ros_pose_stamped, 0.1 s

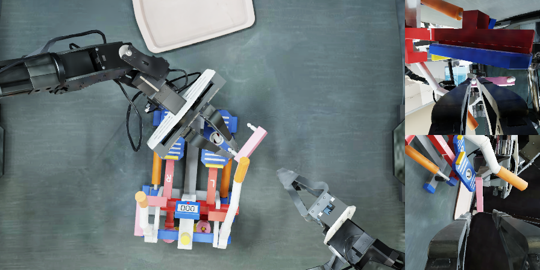R -38 -130 192, 57 71 -40, 27 30 92, 27. L 4 -49 161, -57 -74 -36, 79 -62 2, 5. Camera 3 6 871, 3 -2 -100, 0 -100 2
right_pose: {position: {x: -0.0380, y: -0.1298, z: 0.1925}, orientation: {x: 0.286, y: 0.786, z: 0.519, w: 0.176}}
right_gripper: {position: 0.0270}
left_pose: {position: {x: 0.0042, y: -0.0485, z: 0.1611}, orientation: {x: 0.744, y: 0.357, z: -0.505, w: 0.253}}
left_gripper: {position: 0.0049}

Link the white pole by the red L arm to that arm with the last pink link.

right_pose: {position: {x: -0.0352, y: -0.1277, z: 0.1925}, orientation: {x: 0.289, y: 0.781, z: 0.523, w: 0.182}}
right_gripper: {position: 0.0280}
left_pose: {position: {x: -0.0025, y: -0.0525, z: 0.1659}, orientation: {x: 0.745, y: 0.348, z: -0.511, w: 0.252}}
left_gripper: {position: 0.0000}
